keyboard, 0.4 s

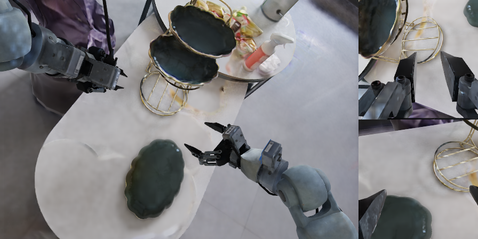R 297 655 270, -56 62 56, 65 -9 75, 88. L 76 573 342, 71 66 27, -16 51 -84, 25. Camera 842, 33 86 40, 93 -35 0

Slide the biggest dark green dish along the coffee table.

R> a80 f57 s24 k14 q8 l14 x1 L> a81 r11 s32 k5 e3 l13
